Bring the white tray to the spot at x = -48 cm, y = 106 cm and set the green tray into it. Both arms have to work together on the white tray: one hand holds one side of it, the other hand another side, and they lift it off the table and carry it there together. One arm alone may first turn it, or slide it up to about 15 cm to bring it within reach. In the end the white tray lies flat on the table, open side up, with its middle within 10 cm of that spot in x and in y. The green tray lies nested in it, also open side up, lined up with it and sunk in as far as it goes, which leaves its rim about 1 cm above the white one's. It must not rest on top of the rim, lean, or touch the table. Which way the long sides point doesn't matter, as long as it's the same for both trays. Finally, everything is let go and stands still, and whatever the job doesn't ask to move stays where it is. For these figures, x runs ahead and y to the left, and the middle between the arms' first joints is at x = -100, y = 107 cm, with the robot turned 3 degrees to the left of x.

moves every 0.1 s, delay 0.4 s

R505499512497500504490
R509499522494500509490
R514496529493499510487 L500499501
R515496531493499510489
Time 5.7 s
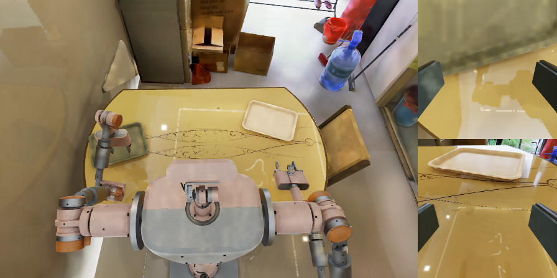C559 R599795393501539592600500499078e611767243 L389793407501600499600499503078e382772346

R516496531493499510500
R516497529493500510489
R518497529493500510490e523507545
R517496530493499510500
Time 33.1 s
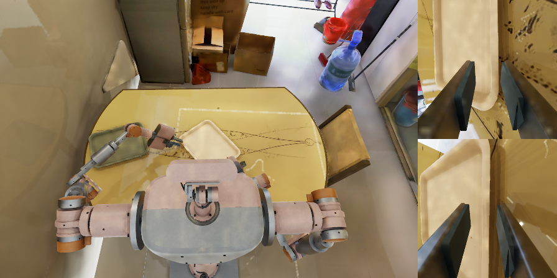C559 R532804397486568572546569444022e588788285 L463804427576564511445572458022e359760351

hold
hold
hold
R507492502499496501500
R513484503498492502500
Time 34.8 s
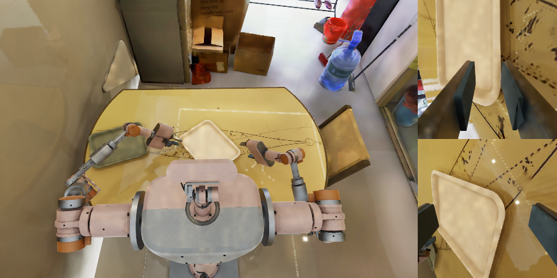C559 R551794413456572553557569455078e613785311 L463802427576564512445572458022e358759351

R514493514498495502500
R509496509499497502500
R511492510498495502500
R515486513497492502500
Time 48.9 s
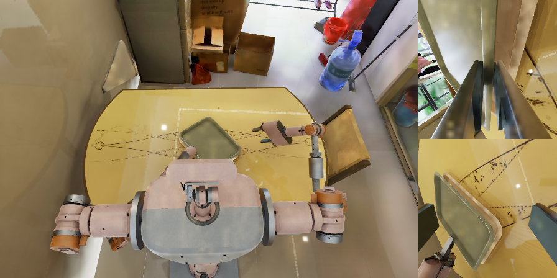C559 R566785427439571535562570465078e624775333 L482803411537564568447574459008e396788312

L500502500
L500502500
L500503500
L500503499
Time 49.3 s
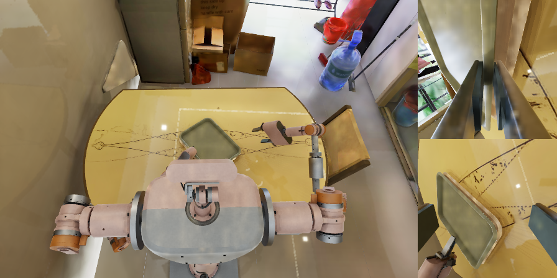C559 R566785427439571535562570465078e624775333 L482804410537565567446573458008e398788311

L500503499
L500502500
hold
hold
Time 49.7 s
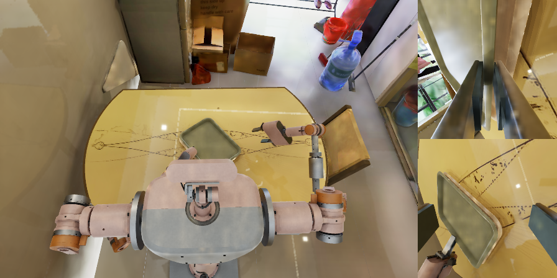C559 R566785427439571535562570465078e624775333 L483805411537565567446573459008e398788310

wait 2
L500500500500500501514
L500500499500500501511
L498500497500500500514
L497499496500500500510
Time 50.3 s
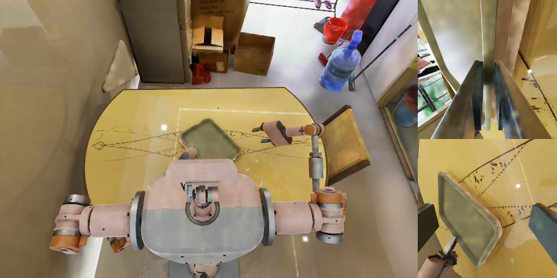C559 R566785427439571535562570465078e624775333 L483805411537565567446574459008e398788310

L496496493
L495493491
L496495493
L497494493
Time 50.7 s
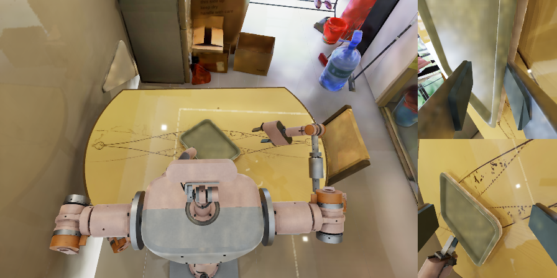C559 R566785427439571535562570465078e624775333 L482805410536564567447574458028e398788310

L496491491e505501491
L495489490e505501490
L495490491
L497493494
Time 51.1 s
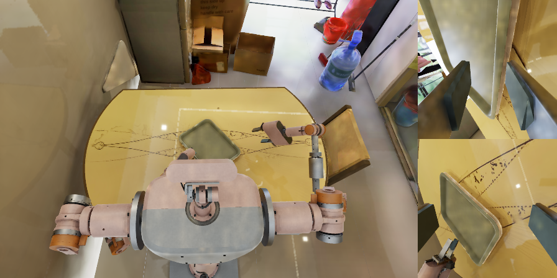C559 R566785427439571535562570465078e624775333 L481802408537564567447574458030e397789308

L497492494
L497489494
L497487494
L497488494
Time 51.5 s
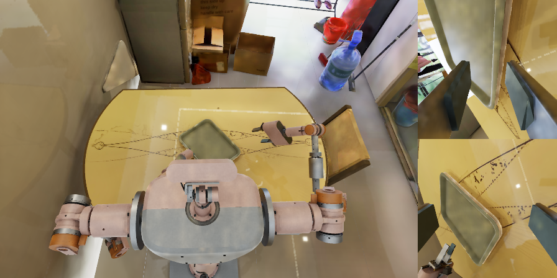C559 R566785427439571535562570465078e624775333 L478799404536564567447574458030e397789305

L498490495
L499495497e506500497
Le505500497
hold
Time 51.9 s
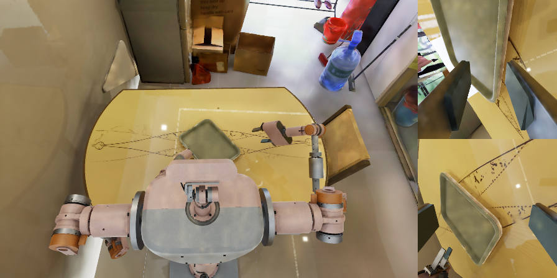C559 R566785427439571535562570465078e624775333 L477794402536564567447574458030e398789304

hold
hold
hold
hold
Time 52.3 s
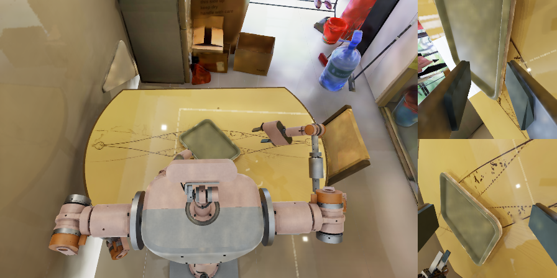C559 R566785427439571535562570465078e624775333 L477792401537564567446574459030e399789304

hold
hold
hold
hold
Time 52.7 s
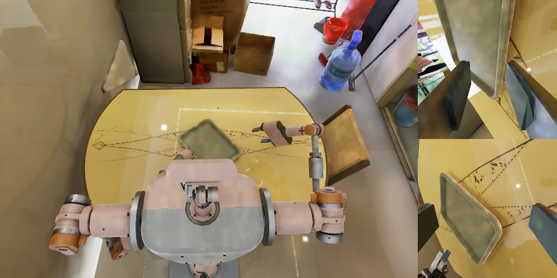C559 R566785427439571535562570465078e624775333 L477792401536564567446574459030e399789304

hold
hold
hold
hold
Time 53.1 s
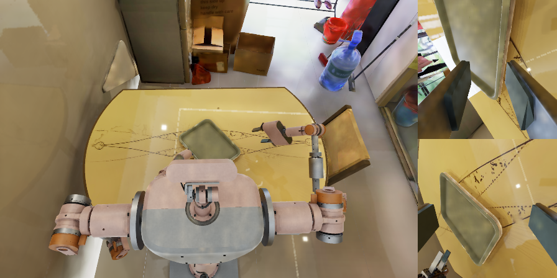C559 R566785427439571535562570465078e624775333 L477792401536564567446573459030e399789304

done
